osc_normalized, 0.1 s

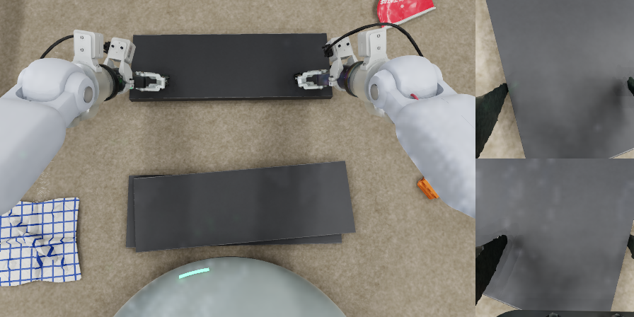R 607 -264 26, 50 25 -83, 21 -96 -16, 101. L 635 134 26, 46 -31 -83, -34 -93 15, 101. Camera 287 -38 732, 17 -3 -99, -9 -100 2

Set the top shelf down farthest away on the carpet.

[0.006, -0.002, -0.015, 0.004, 0.001, -0.007, -1.00, 0.003, 0.007, -0.022, 0.000, 0.000, 0.000, -1.00]
